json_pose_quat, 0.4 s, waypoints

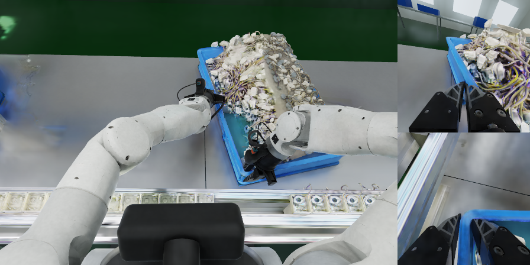R 338 -188 76, -14 40 -91, 96 27 -3, 16. L 690 -80 73, 83 -27 -48, -17 -95 24, 0. Camera -5 -6 850, 55 -3 -84, -1 -100 3
{"right": {"position": [0.338, -0.188, 0.076], "rotation": [0.182, -0.591, -0.777, -0.118], "gripper": 0.016}, "left": {"position": [0.690, -0.080, 0.073], "rotation": [0.150, 0.860, -0.016, 0.488], "gripper": 0.000}}

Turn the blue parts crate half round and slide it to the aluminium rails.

{"right": {"position": [0.340, -0.186, 0.073], "rotation": [0.191, -0.588, -0.778, -0.114], "gripper": 0.013}, "left": {"position": [0.677, -0.086, 0.065], "rotation": [0.155, 0.859, -0.018, 0.488]}}
